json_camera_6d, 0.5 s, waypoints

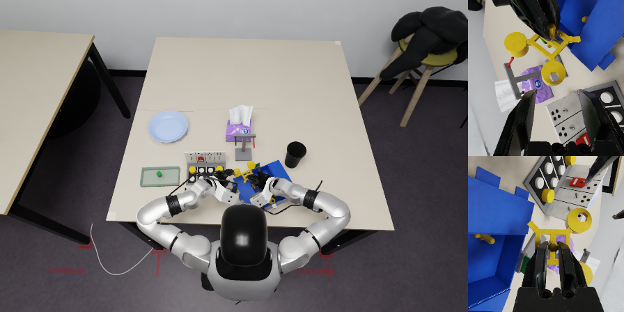R 61 86 1030, -66 -17 73, -46 -68 -57, 10. L -16 77 1004, 53 -20 82, -38 81 44, 43. Camera 1077, 1 -48 -87
{"right": {"position": [0.061, 0.086, 1.030], "rotation": [-0.595, 0.713, -0.370, -0.460, -0.680, -0.571], "gripper": 0.010}, "left": {"position": [-0.016, 0.077, 1.004], "rotation": [0.760, 0.544, -0.354, -0.376, 0.814, 0.444], "gripper": 0.043}}

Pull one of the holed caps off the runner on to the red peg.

{"right": {"position": [0.061, 0.086, 1.030], "rotation": [-0.591, 0.716, -0.371, -0.461, -0.678, -0.573], "gripper": 0.000}, "left": {"position": [-0.009, 0.075, 1.006], "rotation": [0.723, 0.618, -0.310, -0.445, 0.759, 0.475], "gripper": 0.044}}
